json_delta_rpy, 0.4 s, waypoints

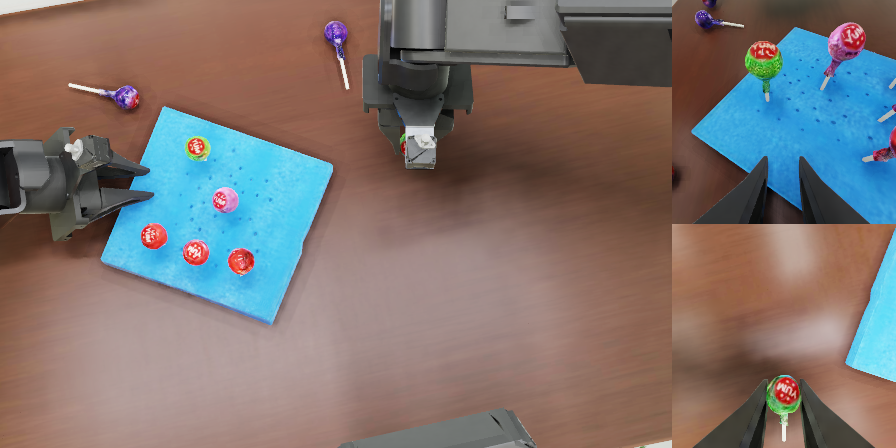R 404 -103 84, -38 9 -92, 24 97 0, 24. L 439 179 30, -1 -82 -58, -100 2 -1, 24. Camera 107 43 1055, 23 -5 -97, -22 -98 0

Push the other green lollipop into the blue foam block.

{"right": {"position": {"x": 17.6, "y": 52.8, "z": 36.3}, "rotation": {"roll": 6.0, "pitch": 23.3, "yaw": -16.8}, "grip": 0.00}, "left": {"position": {"x": -2.0, "y": 0.8, "z": -1.9}, "rotation": {"roll": 0.3, "pitch": 0.1, "yaw": -0.2}}}
